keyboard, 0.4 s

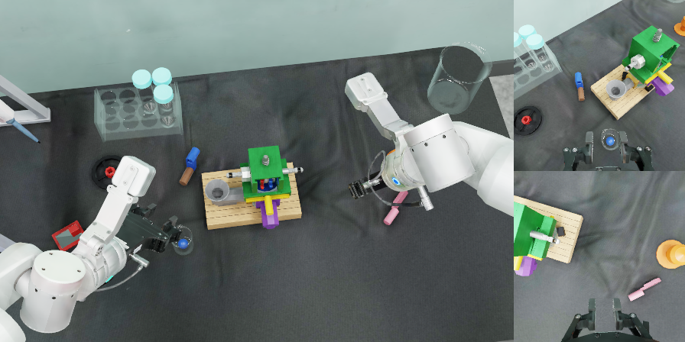R 172 927 429, -19 94 27, 90 6 44, 21. L -151 920 370, 36 67 65, 86 2 -51, 32. Camera 1083, 0 90 44, 100 0 0

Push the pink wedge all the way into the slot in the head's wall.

R> d16 f16 s13 i2 e16 j1 L> a21 r6 s23 k3 q13
